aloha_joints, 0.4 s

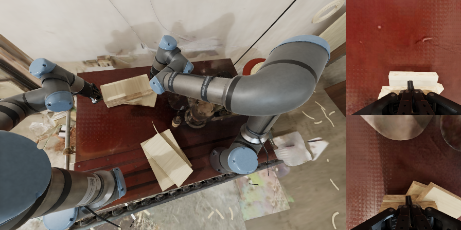R joints -54 -117 -101 -43 106 119, 550 -39 69, -5 30 -95, -99 -14 0, 0. L joints -77 -102 -121 -49 72 -86, 505 262 69, 4 -30 -95, 99 15 0, 0. Camera 97 5 776, 30 -18 -94, -22 -97 11
[-1.347, -1.773, -2.105, -0.862, 1.265, -1.500, 0.00, -0.941, -2.042, -1.768, -0.753, 1.848, 2.081, 0.00]

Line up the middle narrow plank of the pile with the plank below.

[-1.374, -1.828, -2.019, -0.937, 1.263, -1.369, 0.00, -0.913, -1.968, -1.893, -0.650, 1.823, 2.255, 0.00]
